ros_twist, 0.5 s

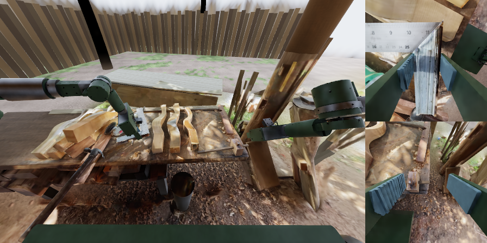R 498 -328 173, 65 -3 -76, 9 -99 12, 67. L 555 230 109, 7 -18 -98, -92 -39 0, 38. Base. Head 0 40. Camera 138 1 544, 77 0 -64, 0 -100 0

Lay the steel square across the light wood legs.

right_twist: {linear: {x: 0.000, y: 0.000, z: 0.000}, angular: {x: 0.00, y: 0.00, z: 0.00}}
right_gripper: {position: 0.065}
left_twist: {linear: {x: 0.014, y: -0.185, z: 0.001}, angular: {x: -0.01, y: 0.01, z: 0.77}}
left_gripper: {position: 0.000}
cmd_vel: {linear: {x: 0.000, y: 0.000}, angular: {z: 0.004}}
head: {pan: 0.00, tilt: 0.00}
